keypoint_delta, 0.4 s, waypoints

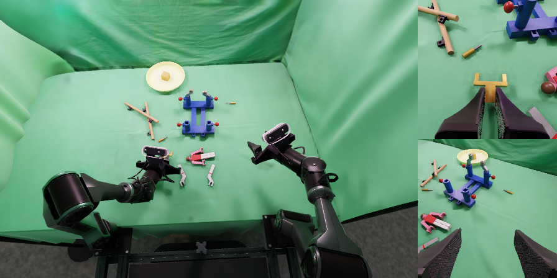R 183 708 360, -45 54 71, 84 -1 54, 69. L -164 852 349, 14 65 75, 99 -1 -17, 13. Camera 883, 1 89 46, 100 -1 0

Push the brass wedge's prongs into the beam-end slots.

R500500500496500498503500502 L517462502520497491552489499
